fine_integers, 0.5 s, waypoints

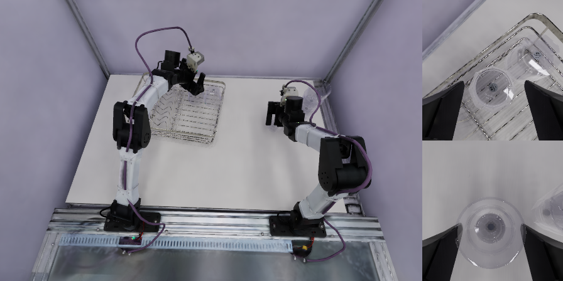R 446 -271 84, 82 1 -57, 1 -100 0, 83. L 585 96 132, 58 -60 -55, -73 -68 -1, 83. Camera -150 14 889, 50 1 -87, 3 -100 1
44564,-27059,8380,-27832,-184,-14540,8307,58544,9562,13239,22754,-9935,12332,8285

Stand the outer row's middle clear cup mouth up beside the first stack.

44894,-26866,7900,-27594,-149,-14832,6824,58556,9570,10934,22957,-9879,11860,8224
